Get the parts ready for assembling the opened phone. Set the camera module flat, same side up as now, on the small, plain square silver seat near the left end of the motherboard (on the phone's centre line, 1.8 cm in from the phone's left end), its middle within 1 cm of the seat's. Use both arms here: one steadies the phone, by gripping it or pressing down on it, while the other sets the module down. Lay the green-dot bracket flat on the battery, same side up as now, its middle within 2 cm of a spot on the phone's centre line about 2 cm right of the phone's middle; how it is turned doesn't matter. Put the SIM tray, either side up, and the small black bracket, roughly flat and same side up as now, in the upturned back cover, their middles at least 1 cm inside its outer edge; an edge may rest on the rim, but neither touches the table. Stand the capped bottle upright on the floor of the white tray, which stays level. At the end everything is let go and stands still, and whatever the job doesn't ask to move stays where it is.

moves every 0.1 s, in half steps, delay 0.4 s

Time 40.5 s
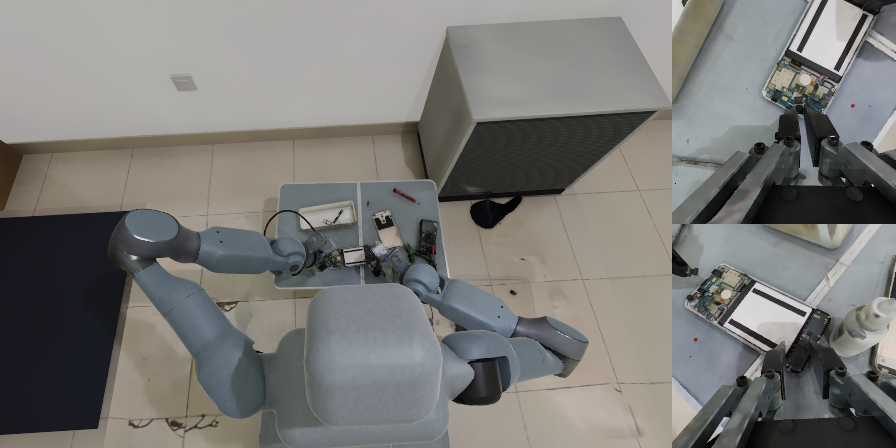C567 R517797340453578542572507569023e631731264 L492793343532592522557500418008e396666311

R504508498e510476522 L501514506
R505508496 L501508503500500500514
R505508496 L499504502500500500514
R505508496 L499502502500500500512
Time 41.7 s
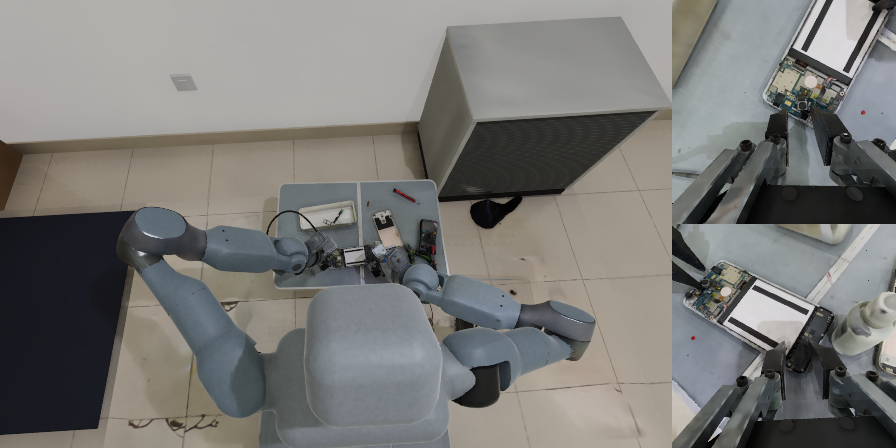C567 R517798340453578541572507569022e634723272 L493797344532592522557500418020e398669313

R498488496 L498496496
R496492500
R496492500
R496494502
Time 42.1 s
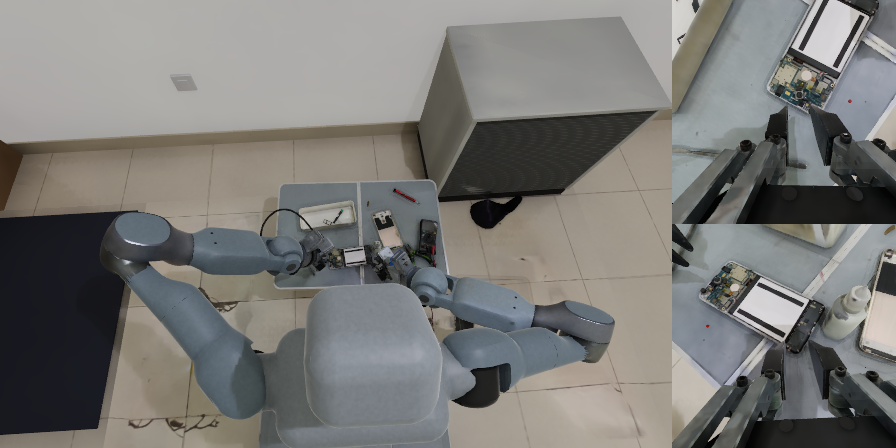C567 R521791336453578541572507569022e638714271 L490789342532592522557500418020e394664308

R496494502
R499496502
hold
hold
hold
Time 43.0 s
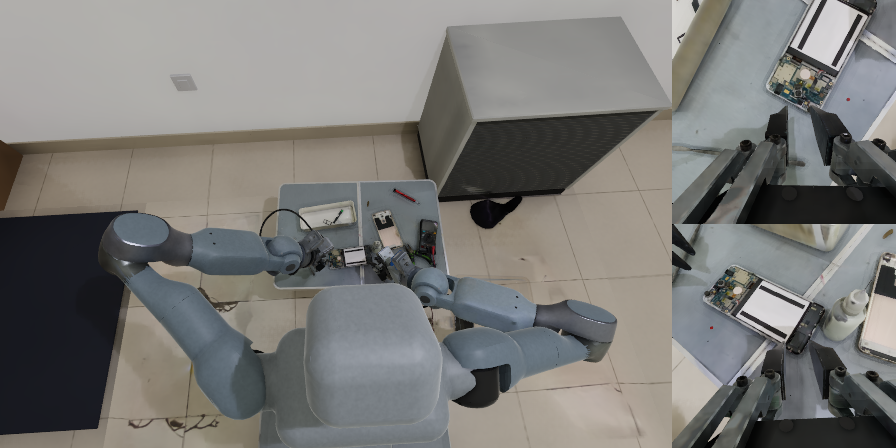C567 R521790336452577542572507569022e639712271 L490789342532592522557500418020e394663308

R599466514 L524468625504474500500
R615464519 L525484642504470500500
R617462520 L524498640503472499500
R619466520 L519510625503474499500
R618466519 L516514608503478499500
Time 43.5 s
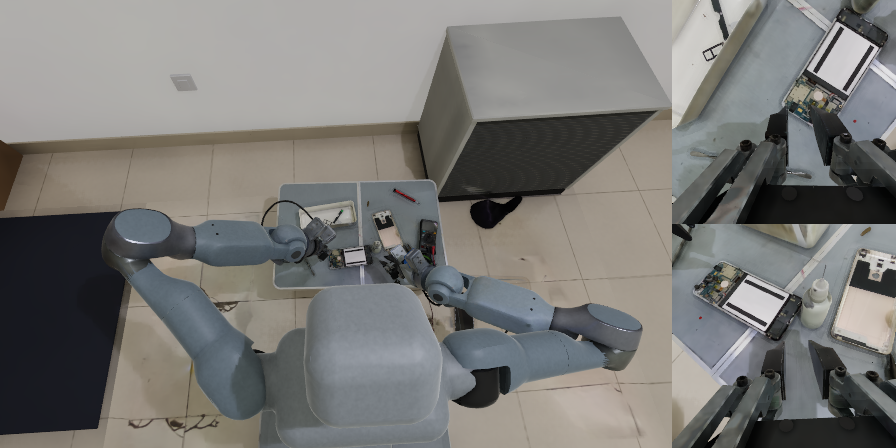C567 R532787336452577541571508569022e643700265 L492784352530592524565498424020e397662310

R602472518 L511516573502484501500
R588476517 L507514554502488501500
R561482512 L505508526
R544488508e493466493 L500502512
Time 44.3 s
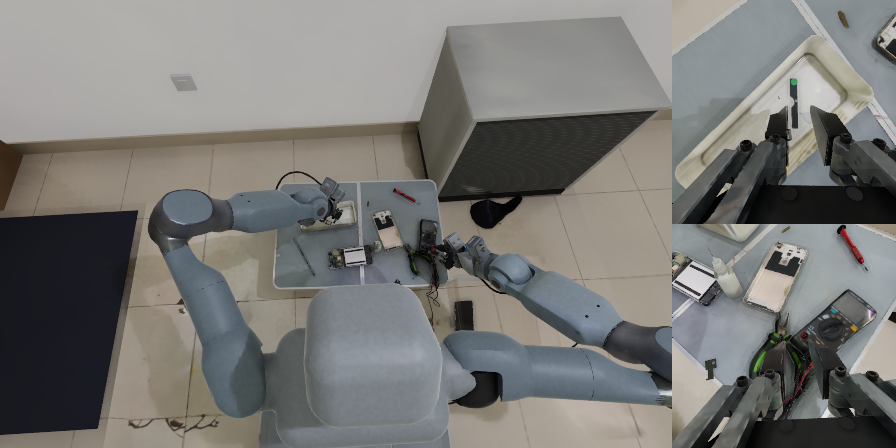C567 R569775341452577542572507569022e645666248 L498786386523592532582500442020e413667322

hold
hold
hold
hold
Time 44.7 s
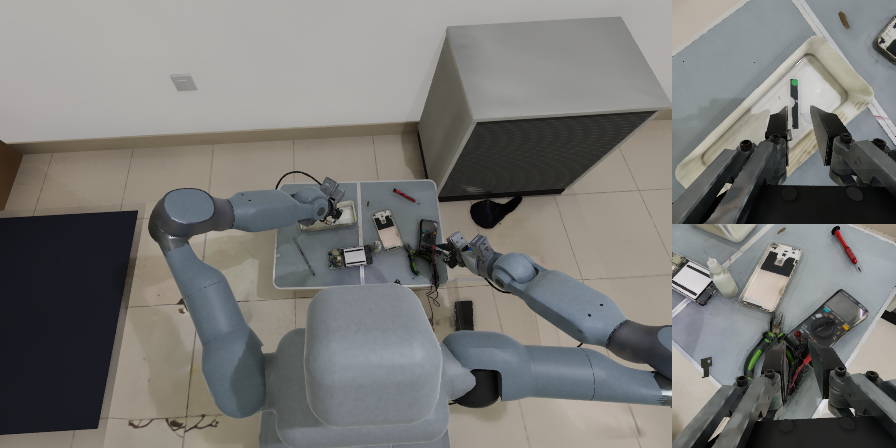C567 R571775341452577542572507569022e644664248 L498786386523592532582500443020e414666323

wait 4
L505522510
L510546522
L512562522
L509560520
L509542512
L503530507
L502522504
L502520501
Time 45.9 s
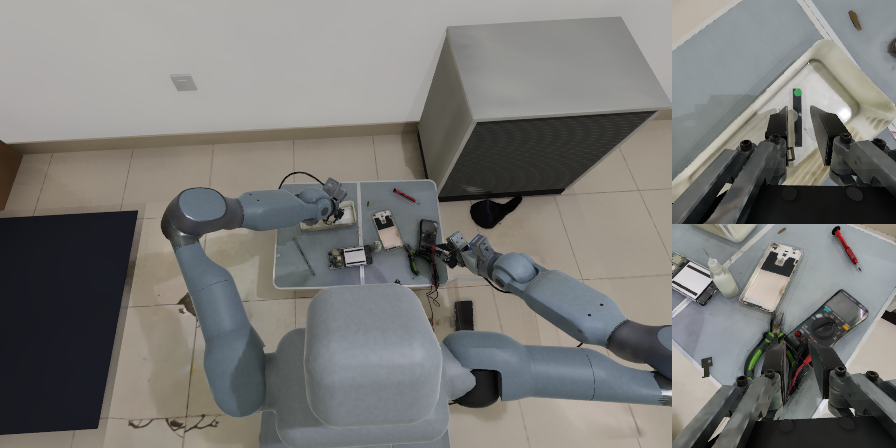C567 R571775341452577542572507569022e644664248 L500794390523592533582500443020e418671326

L503514499498500499479
L501508498498502499479
L499506497500500500487
L498506496500500500492
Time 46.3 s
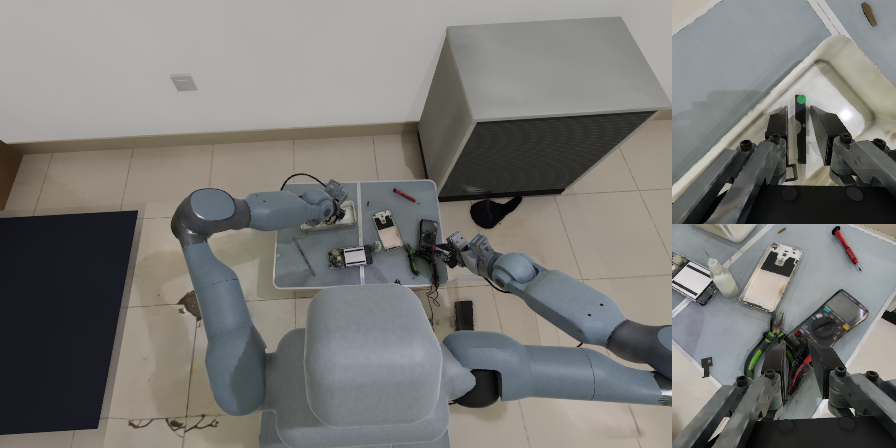C567 R571775341452577542572507569022e644664248 L501799392523592533582500443020e421675327

L499492494497500501492
L500478496497500501492
L503448499
L503426502
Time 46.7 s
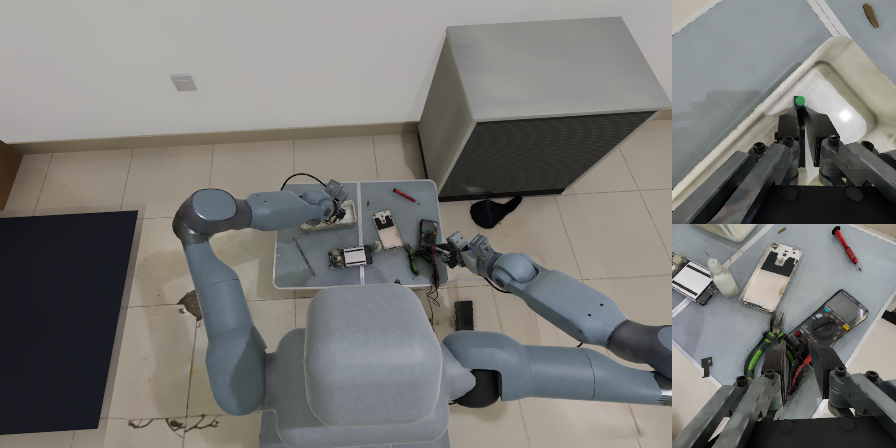C567 R571775341452577542572507569022e644664248 L502800393523592533582500443008e421675328

L505432503
L506450501
L504476498
L503488499
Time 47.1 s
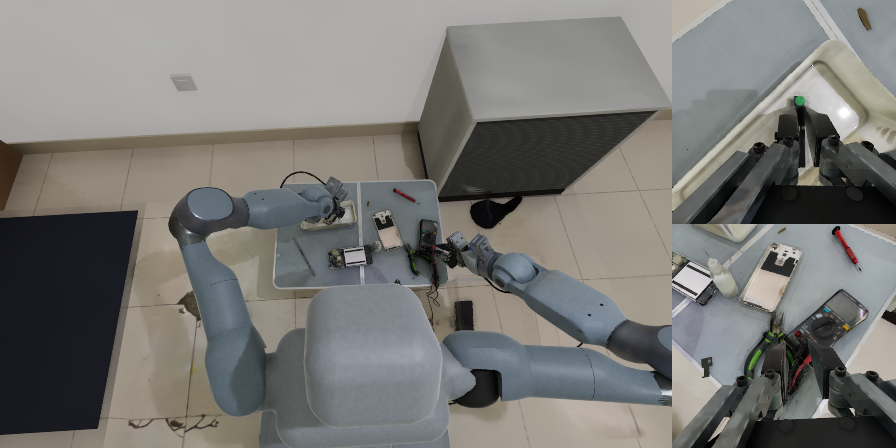C567 R571775341452577542572507569022e644664248 L501794392522592531582499443008e420672327

L501496498
hold
hold
hold
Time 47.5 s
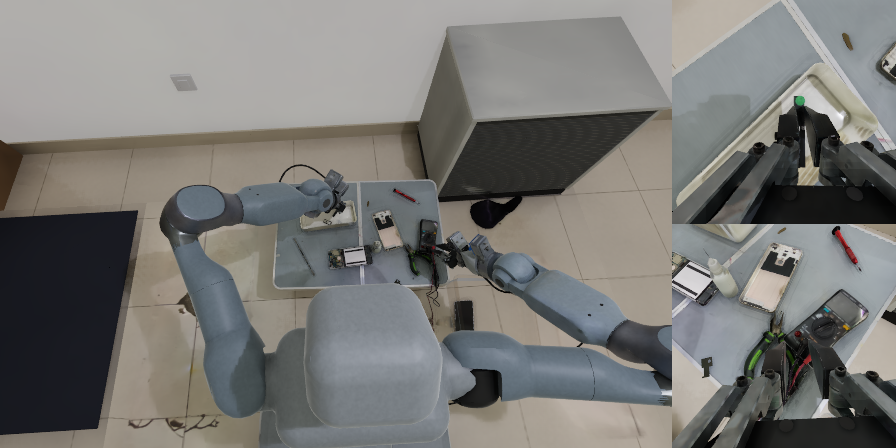C567 R571775341452577542572507569022e644664248 L501786392523592532582499443008e418667325

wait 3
L510486480500506500492
L518474459500510500492
L533478424500516500492
L541490399500520500492
L550506381500522500492
L548516379500522500492
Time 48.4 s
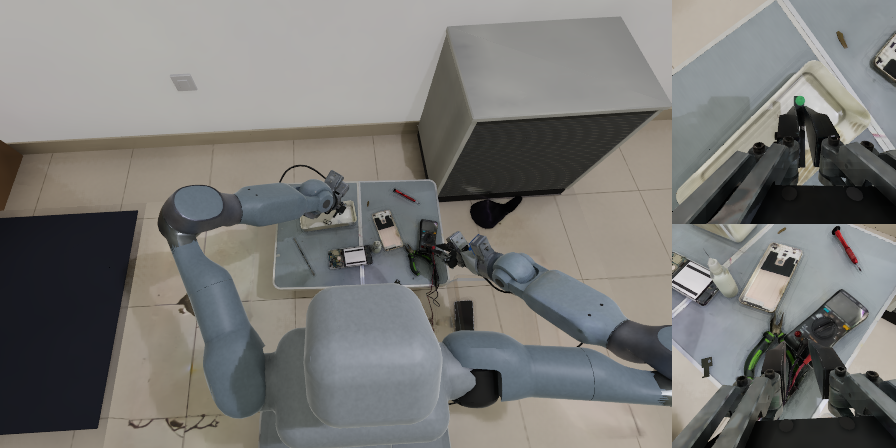C567 R571775341452577542572507569022e644664248 L502784390523592531581499441008e417666325

L546524383498520499492
L540528389497520501492
L527544418497514501492
L518558448498508499492e506554513
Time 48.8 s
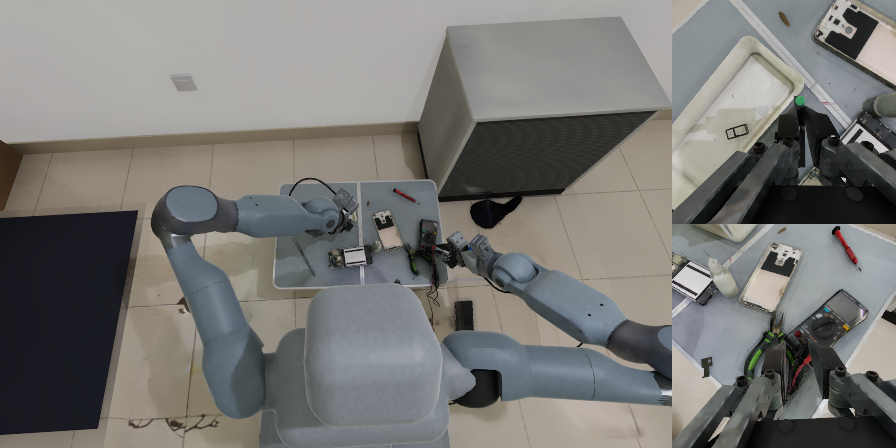C567 R571775341452577542572507569022e644664248 L510782371527592529573500432008e416663323

L504560474e501558510
L503552488
L501536503
L497530501
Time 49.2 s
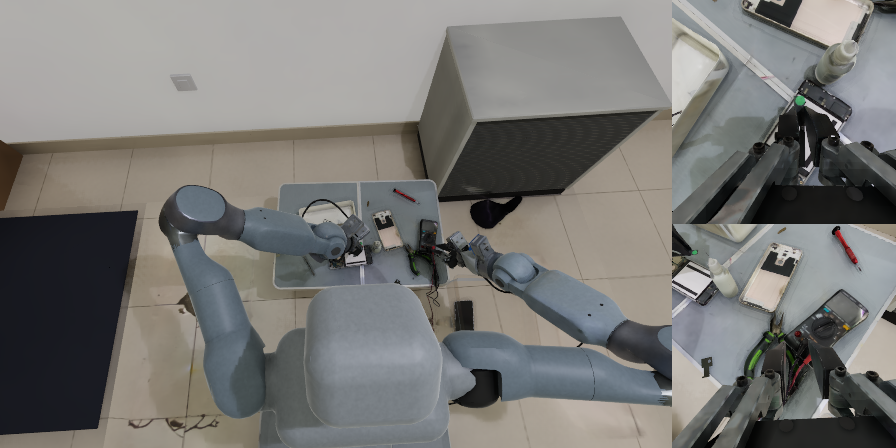C567 R571775341452577542572507569022e644664248 L518788353530592526565500424008e419666325

L498518499499500502514
L498510499500500500514
L500504500500500500511
L498504499
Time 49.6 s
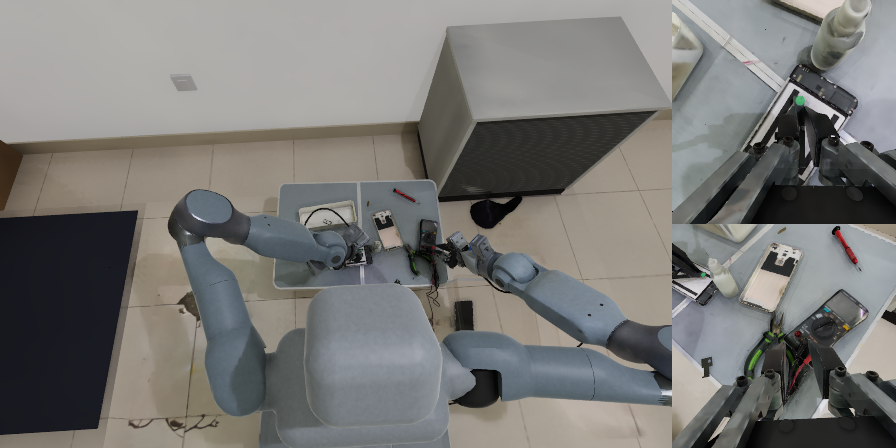C567 R571775341452577542572507569022e644664248 L518797351531592525564500423008e419674327

L499504497
L499504497
L498504499
hold
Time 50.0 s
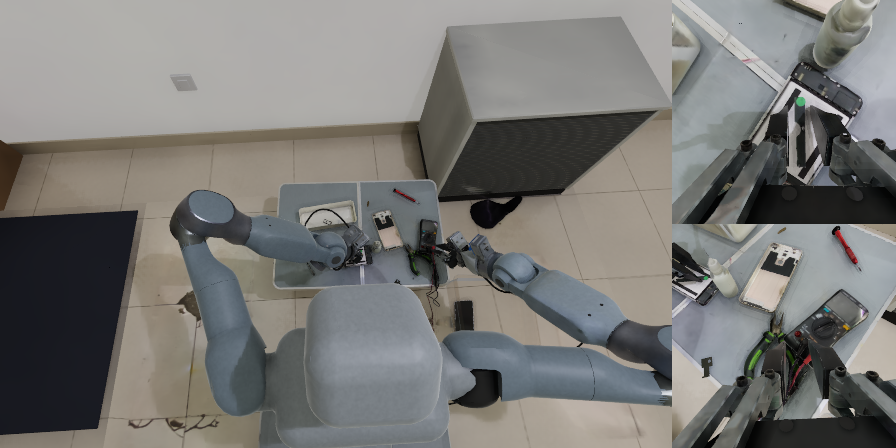C567 R571775341452577542572507569022e644664248 L518798351531592526564500423020e420675327

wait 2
L500478500500506500500
L500454500500514500500
L492432514501534498500
L485424524501550498500
L451446557503554502505
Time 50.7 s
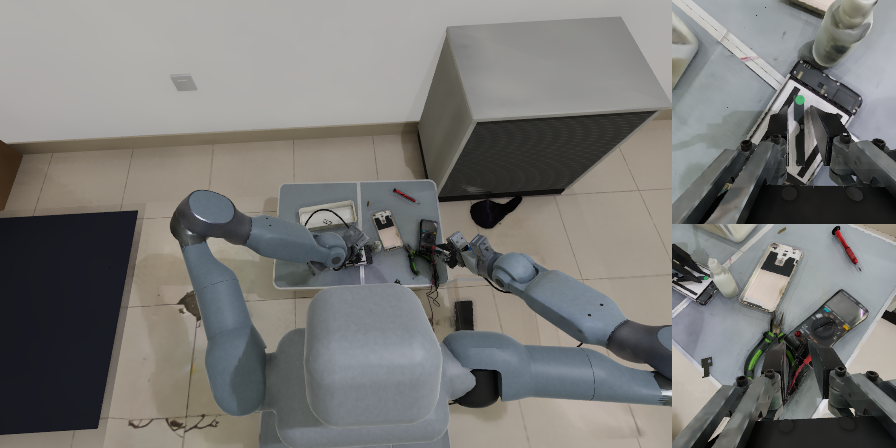C567 R571775341452577542572507569022e644664248 L518798351531592525564500423020e419674327

L432470580503558502505
L413488595503556502500
L412488601503554502500
L413492599503554502500
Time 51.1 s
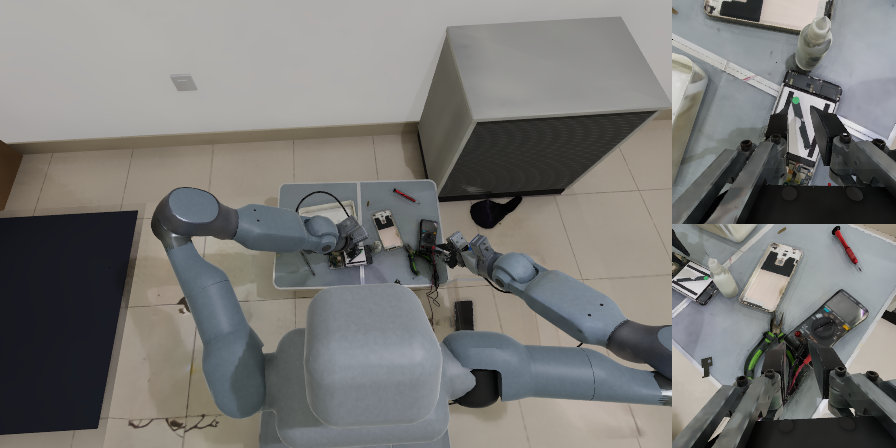C567 R571775341452577542572507569022e644664248 L516787351537592514539498408020e415664323

L416494601503556502500
L427506589502548501500e526550526
L436512578502540501500e525562525
L460512553503528499500
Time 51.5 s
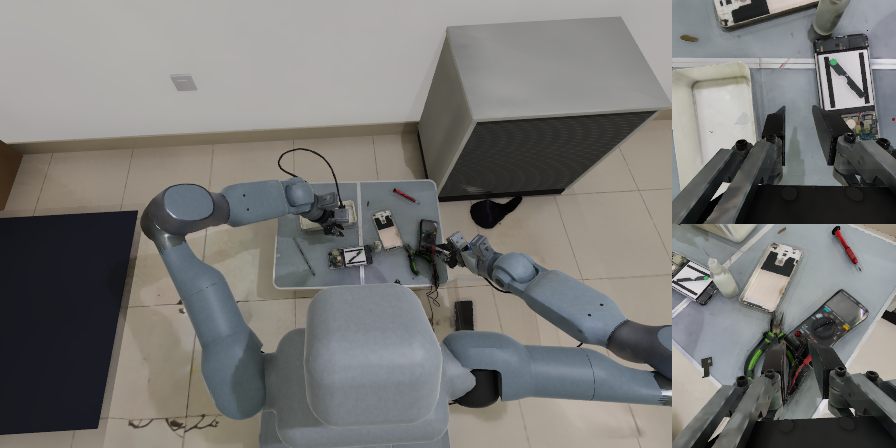C567 R571775341452577542572507569022e644664248 L501784364540592497495499400024e415659322

L477508542503518499500
L490502520500508500500
L498500511
hold
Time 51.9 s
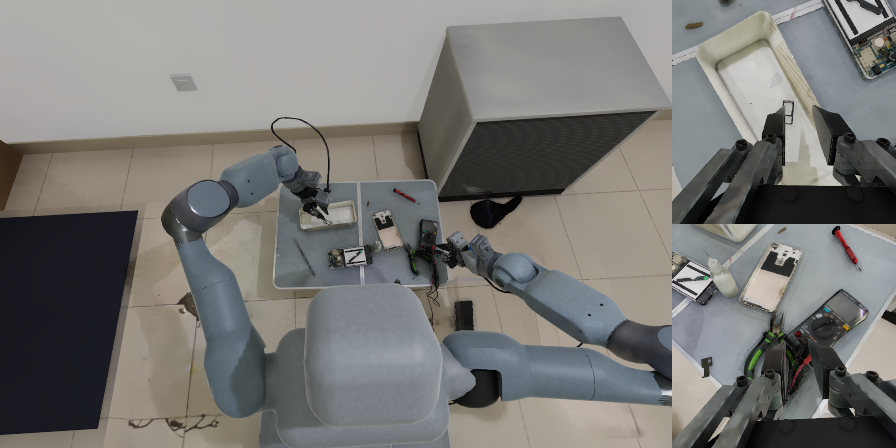C567 R571775341452577542572507569022e644664248 L487785378536592484461499408024e421666326

hold
hold
hold
hold
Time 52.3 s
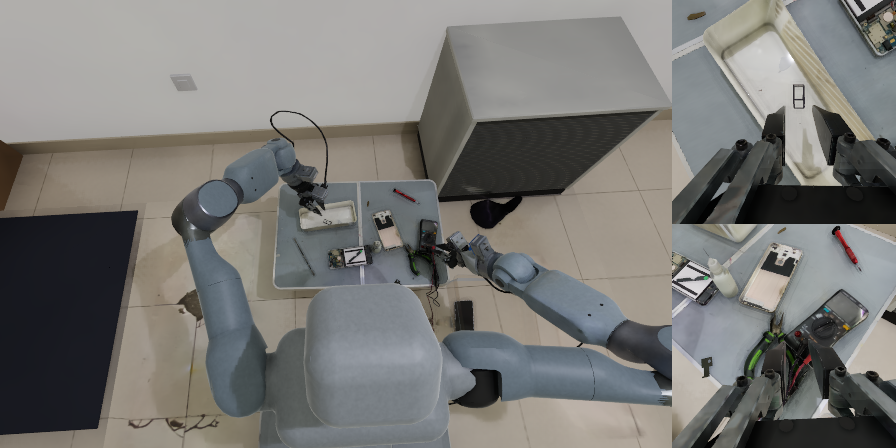C567 R571775341452577542572507569022e644664248 L484786381535592482456499410024e424670328

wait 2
L504524493
L507548488
L513560482
L517558484
L513540494e499534502
L505528496e491530499
L506518499
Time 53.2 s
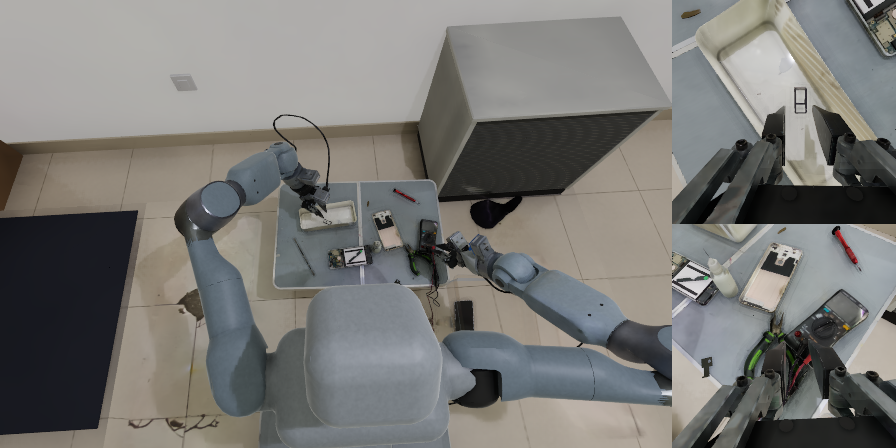C567 R571775341452577542572507569022e644664248 L486791380535592482456500410024e424673329

L506516499
L503512502501500498482
L502506501501500498482
L500506500500500500487
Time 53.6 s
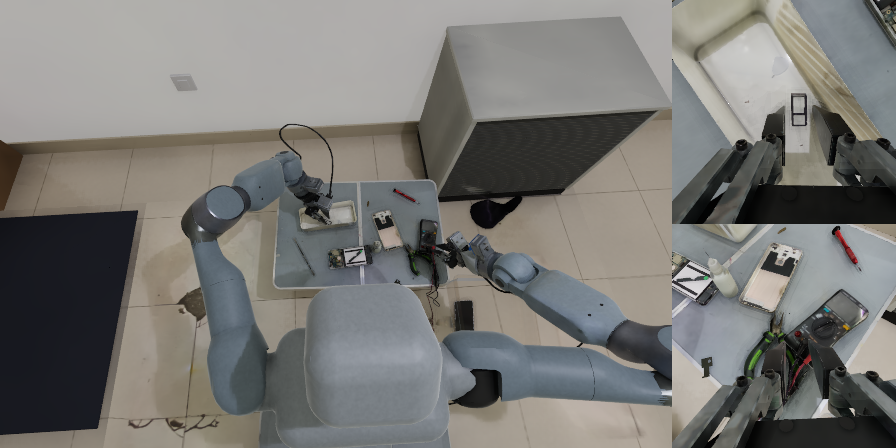C567 R571775341452577542572507569022e644664248 L488798378535592482456499410024e425678329

L498504499500500500494
L501490498500500500494
L501476498500500500494
L501448498e474476489
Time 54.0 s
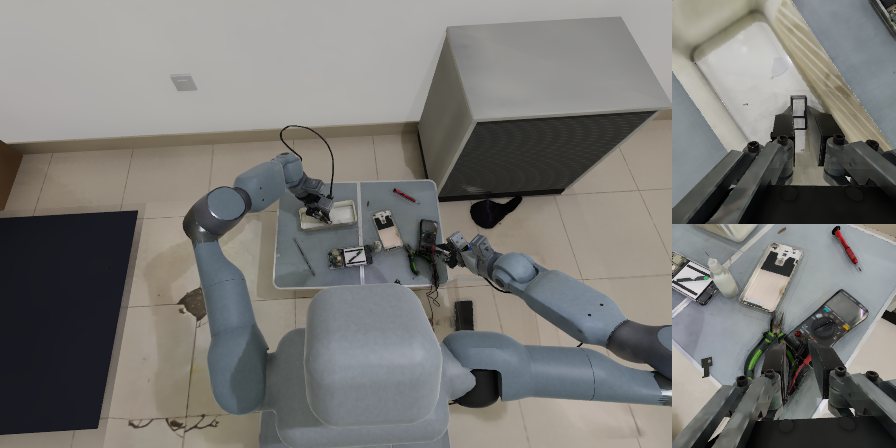C567 R571775341452577542572507569022e644664248 L489800379535592482456500410013e425680329

L502428501e469466486
L505434503
L506450501
L501476498
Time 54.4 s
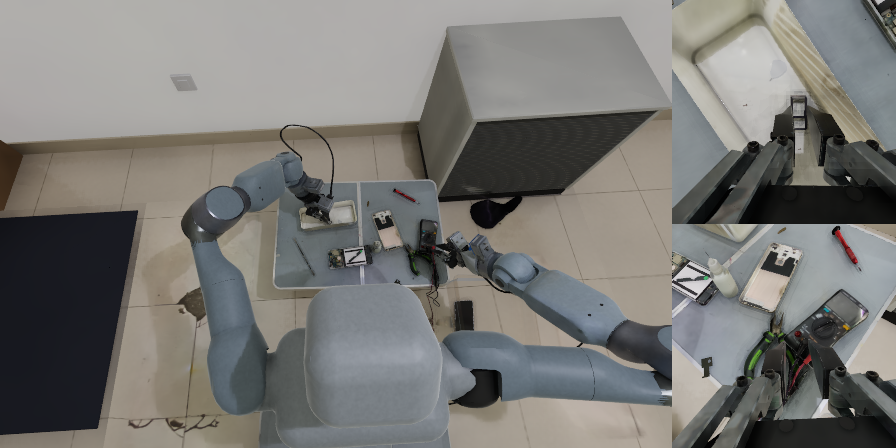C567 R571775341452577542572507569022e644664248 L488797378535592482456499410013e424678329

L503488499
L501496498
hold
hold
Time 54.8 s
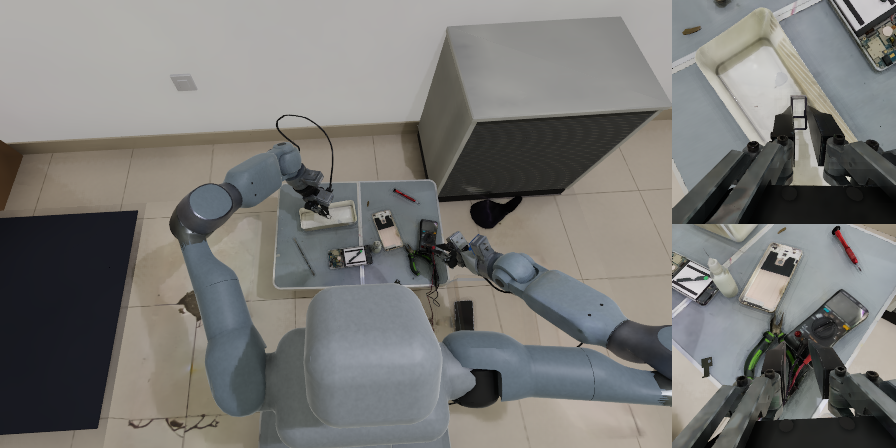C567 R571775341452577542572507569022e644664248 L489787378535592482456500410013e421673327

hold
hold
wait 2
L524488496500496500490
L546476493500492500490
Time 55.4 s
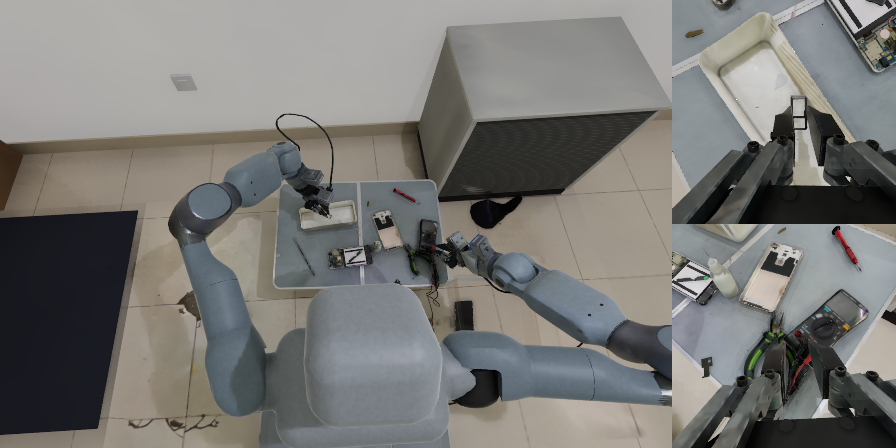C567 R571775341452577542572507569022e644664248 L489786378535592482456500410013e421672327

L587476485501490498490
L611486479503488499490
L626502472500488500490
L626510472500488500490e536536518
L622518474500486500490e534550517
L628520471498486496490
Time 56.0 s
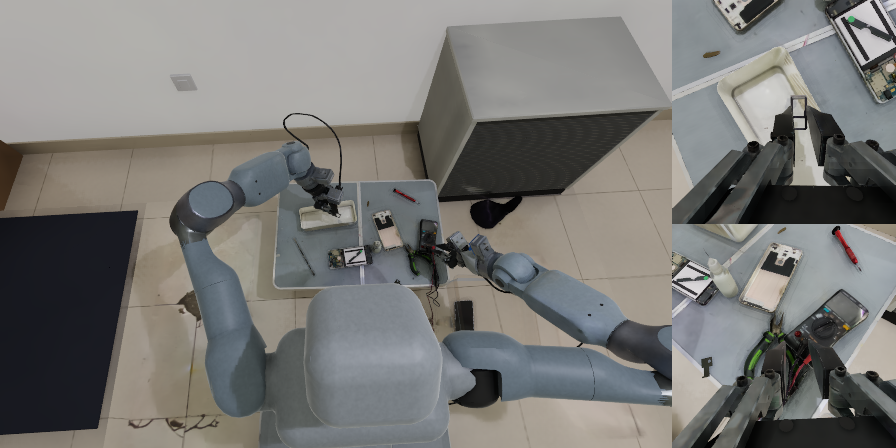C567 R571775341452577542572507569022e644664248 L500782377536592485463500407013e423670328

L623518472499488497490
L610520478501488498490
L577538486500490500490e540558508
L550554491e528568503
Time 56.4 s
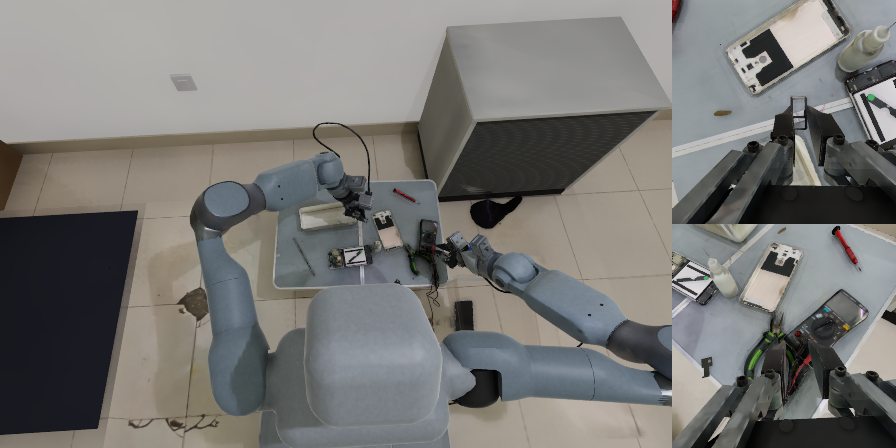C567 R571775341452577542572507569022e644664248 L521784374537592489472500404013e430674330

L522558499
L508550502
L499538506
L496532502
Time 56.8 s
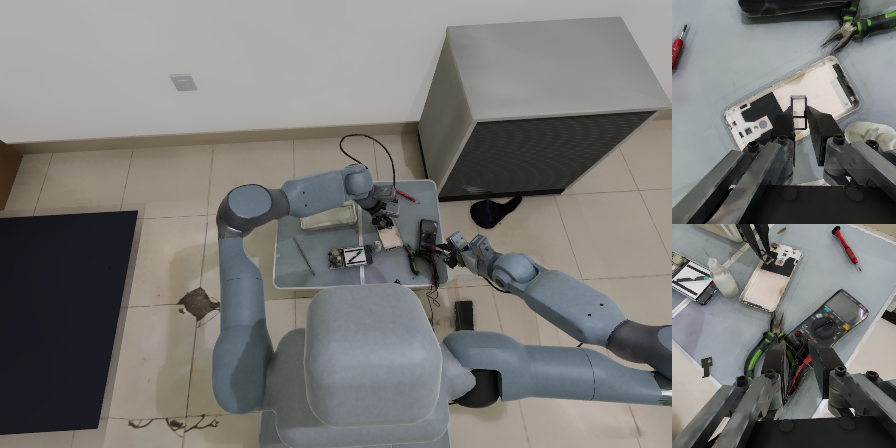C567 R571775341452577542572507569022e644664248 L544789369538592492479500402013e441683333

L499518502500498500514
L499510502500498500514e495518497
L499504502500500500511e494514499
hold
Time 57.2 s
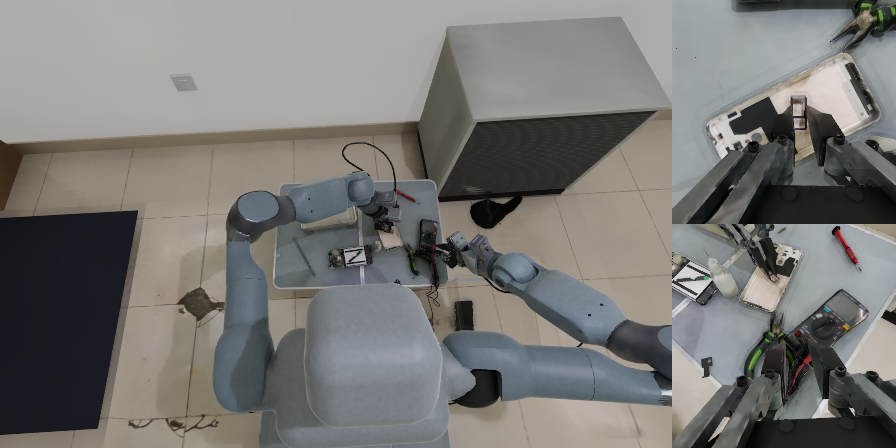C567 R571775341452577542572507569022e644664248 L546798369539592492480500402013e444690333

hold
hold
hold
hold
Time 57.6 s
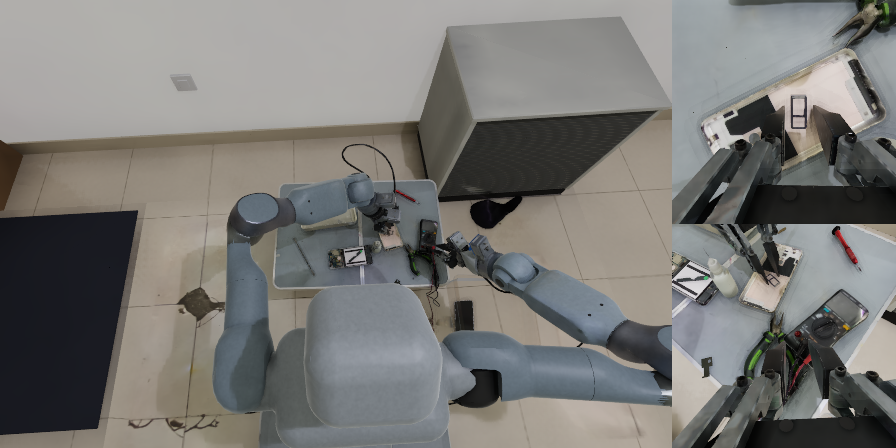C567 R571775341452577542572507569022e644664249 L545799369539592492481499402025e443692333

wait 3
R479514480495494497509 L500476500501498498500
R457528459491488492509 L500452500
R422542433487480487506 L460442496501494491500
R403550417483474485500 L419448490498490487500
R400546418483474485500 L380472485497488486500
R412538429487478487500 L383478477498492485500e361502443
R434524450493484493500 L375486475499490486500e366508432
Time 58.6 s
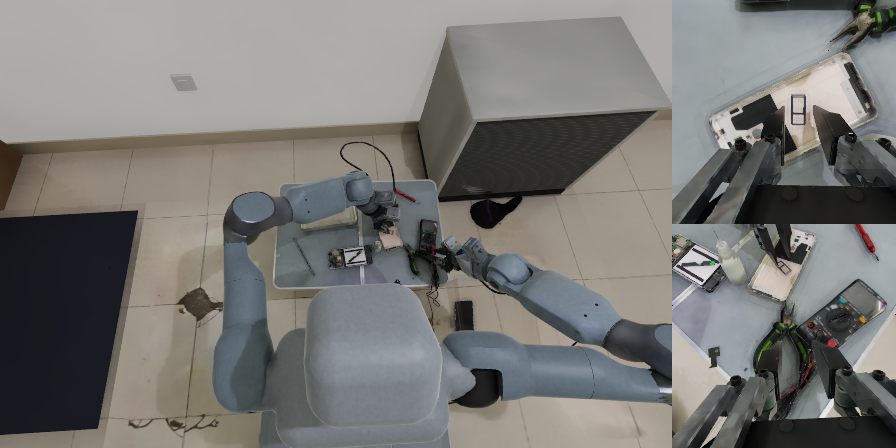C567 R567779336455582535569507573029e645667250 L544794369540591493482500402025e438691332

R455516466496490495500 L378488474497490486500
R480510483498496496500 L379490472498490487500
R486502492 L374492476498490487500
R497500498 L371492477499490486500e404510404
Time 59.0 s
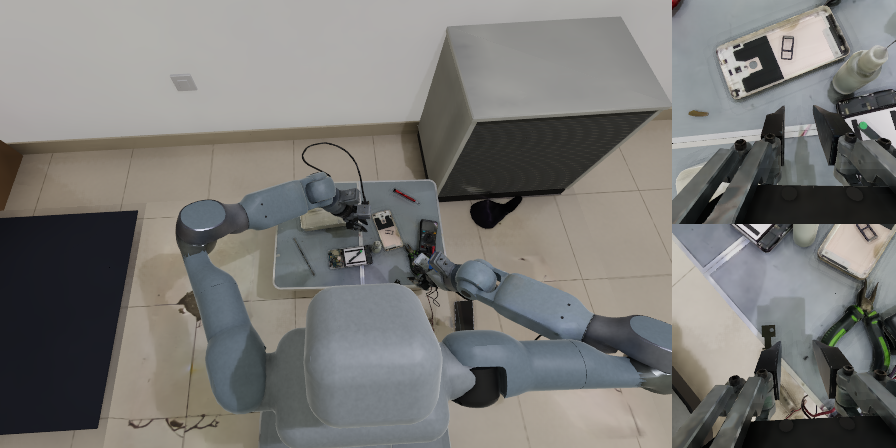C567 R551788320460590519557508582030e646681257 L521788368549587496490501400025e413688323

R496500500 L372490480499490486500e416514399
R496500500 L376490480498488487500
R496500500 L377490483500488488500
L390490484502490489500
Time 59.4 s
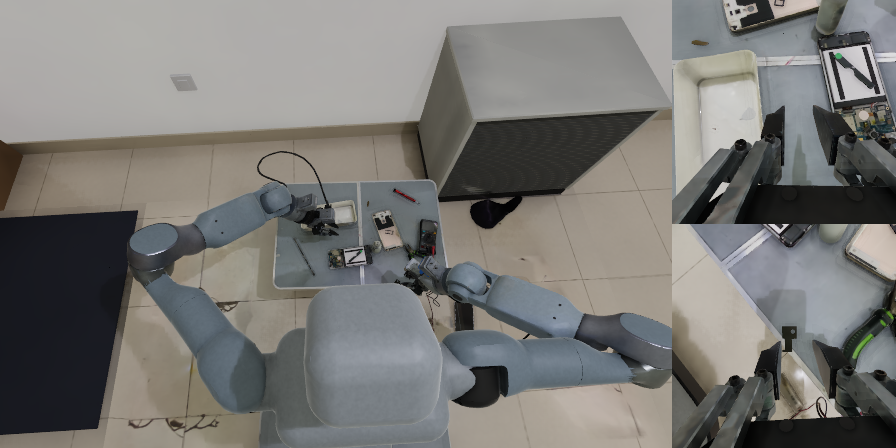C567 R548790317462591517555508583030e646686259 L495786364558582500498501400025e391688307

L400496487501492491500
L431498490500494493500
L451500496499494494500e487510468
L479500496e494512482
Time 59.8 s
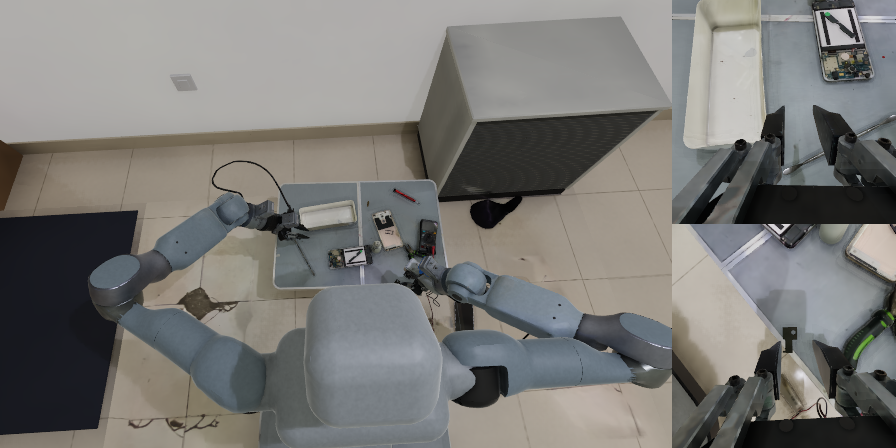C567 R548790317461591517555508583030e646686259 L470783361565576504505501400025e378689289

L493500500
hold
hold
hold
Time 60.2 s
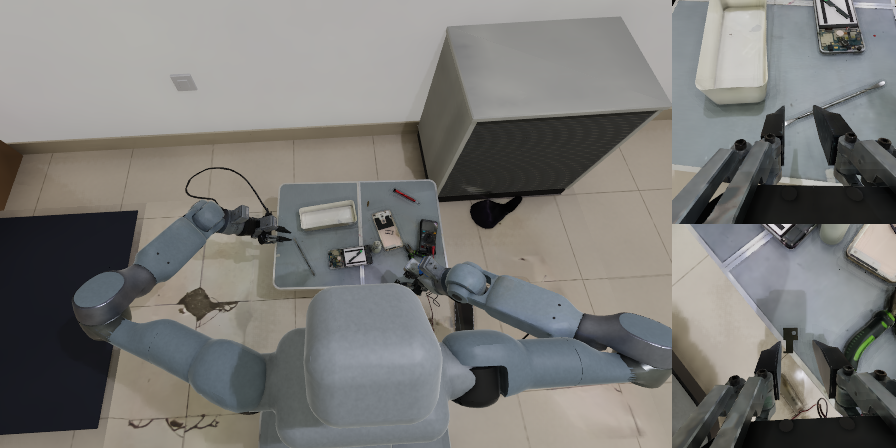C567 R548790317461591517555508583030e646687259 L457783359568573507509501400025e373689280

R493518500500504500500
R484538499500510500500
R482544498497508501500
R488538500
R498528508
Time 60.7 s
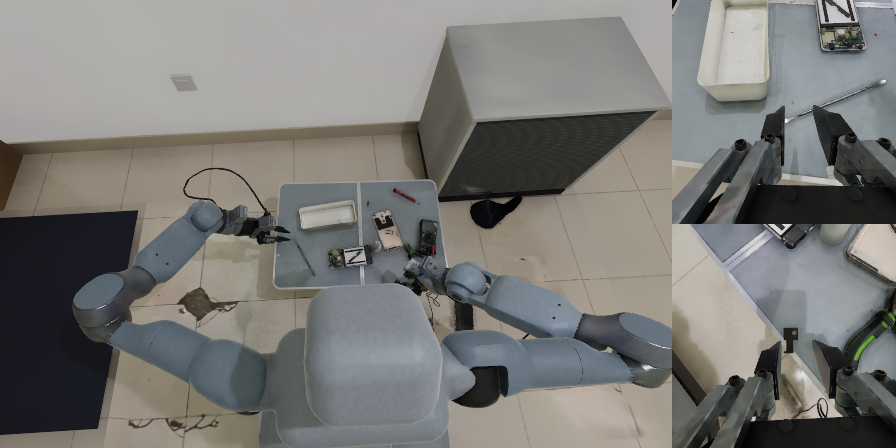C567 R547790318461591517555508583030e646688259 L457783359568573507510501400025e373690280

R500522504
R501518503
R501516503
R503512502501500498478
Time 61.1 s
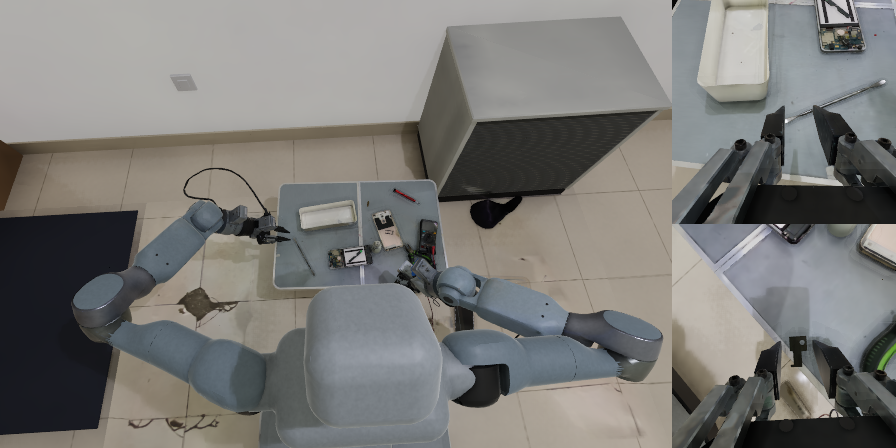C567 R544797318462590518558508581030e645695262 L457783359569572507509501400025e373690279

R504508500500500500478
R507508500498502499485e501490510
R509506501499502497493e500490512
R508490502499500497493
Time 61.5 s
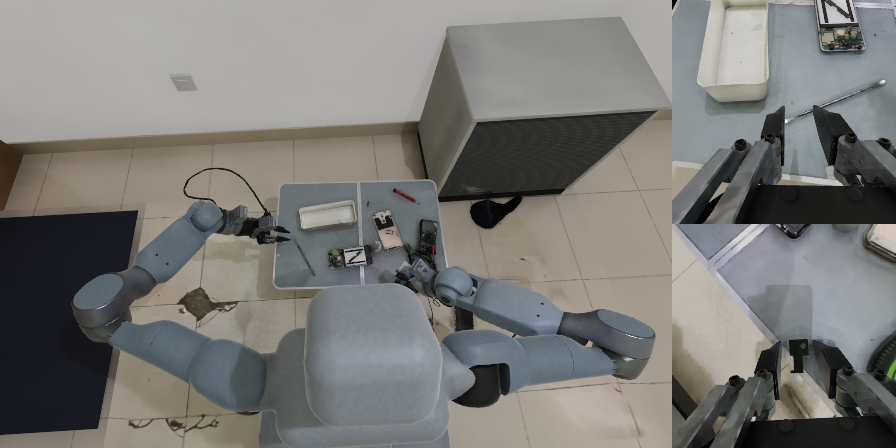C567 R543799319462590518558508581027e644698263 L457783359569572507509501400025e373690279

R506474501499500497493
R502460504
R501456503
R504472505
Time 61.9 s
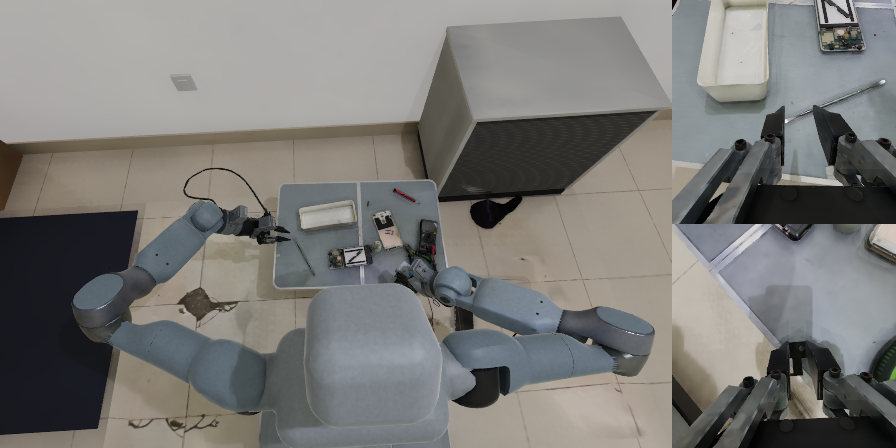C567 R543799319462591518559509581016e644697264 L457783359569572507509501400025e373690279

R502490504
hold
hold
hold
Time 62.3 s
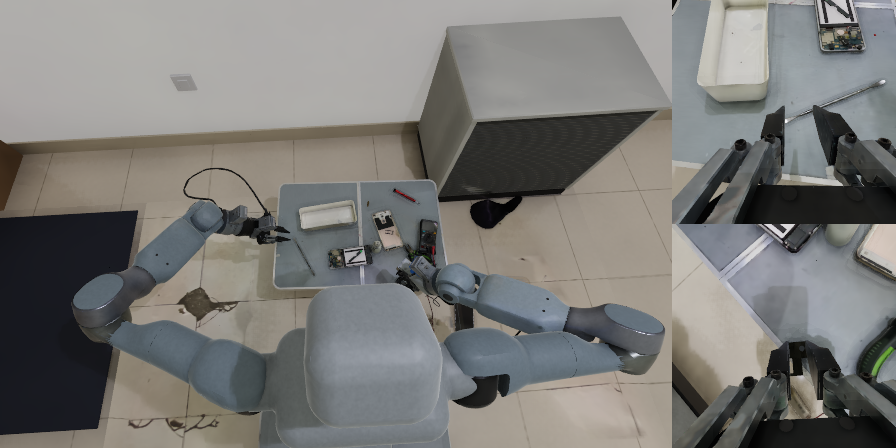C567 R543793319462591518559509581016e645692265 L457783359569572507509501400025e373690279

hold
R499498528500508500490
R497496555500516500490
R497494597503524499490
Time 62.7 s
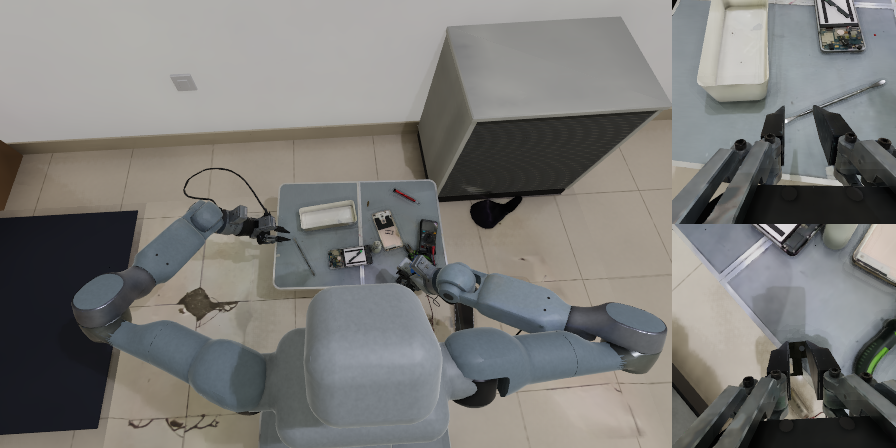C567 R543792319462591518559508581016e645691265 L457783359569572507509501400025e373690279

R497494620503530499490
R496492632503534499490
R495492631503534499490
R496498617503528499490
R496508601503524499490e467512569
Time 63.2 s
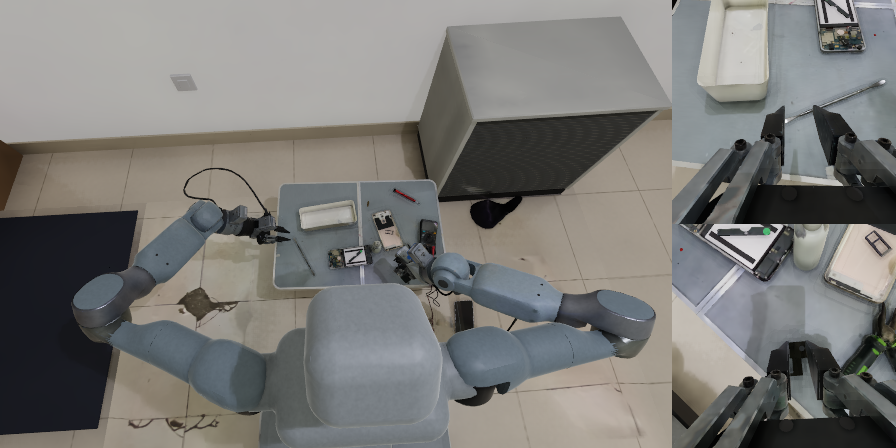C567 R541792331465591522569509572016e643694274 L457783359569572507509501400025e373690279

R501526559503516499490e477500549
R503540525
R506540501
R501530498
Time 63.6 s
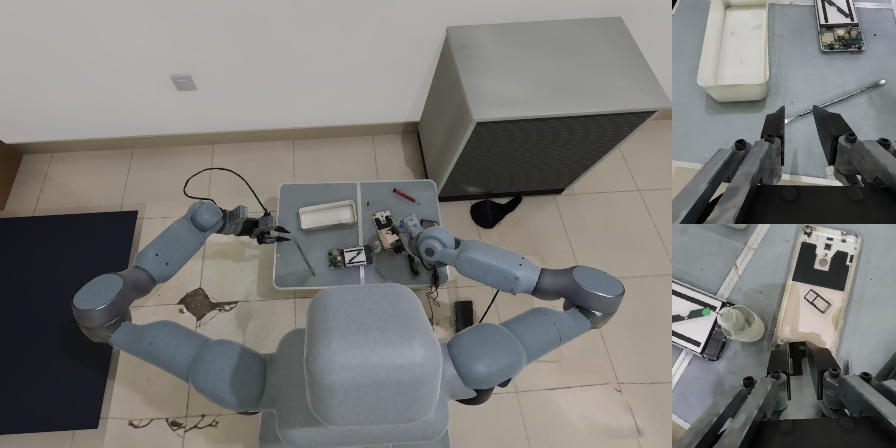C567 R538791355470591529583509556016e637700288 L457783359569572507509501400025e373690279

R500516500500500500515e496484514
R500508500499500502515e497476517
R502500504500500500512
R502500504
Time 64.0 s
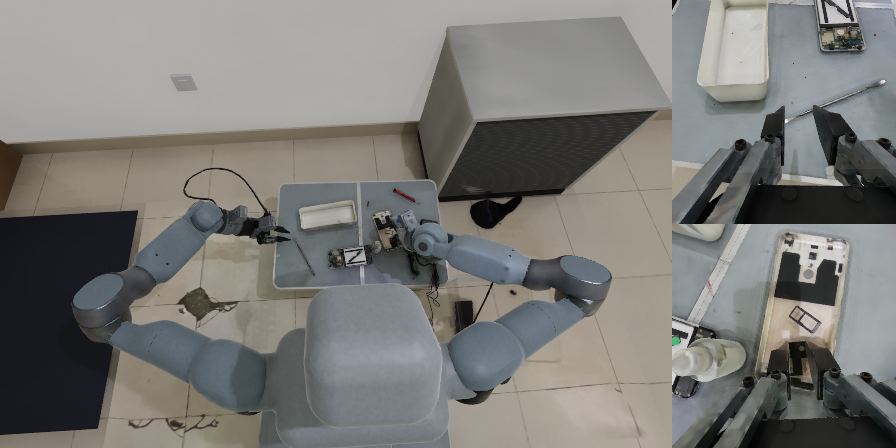C567 R538797360472591532585508552016e634700294 L457783359569572507509501400025e373690279

hold
hold
hold
hold
